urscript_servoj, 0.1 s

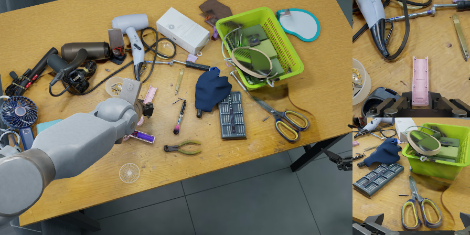R joints -128 51 109 122 51 -35 -51, 301 -454 145, 75 31 -58, 38 -93 0, 103. L joints 121 76 -66 -91 -139 16 -11, 603 -8 14, 43 -31 -85, -59 -81 -1, 22. Camera 128 40 1065, 35 -11 -93, -29 -96 0
servoj([-2.2327, 0.8866, 1.8968, 2.1223, 0.8832, -0.6022, -0.8970]) # right
rq_move(0) # right
servoj([2.1094, 1.3316, -1.1524, -1.5894, -2.4198, 0.2739, -0.1983]) # left
rq_move(200) # left

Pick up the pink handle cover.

rq_move(4) # right
servoj([2.1056, 1.3314, -1.1547, -1.5938, -2.4232, 0.2727, -0.2020]) # left
rq_move(229) # left
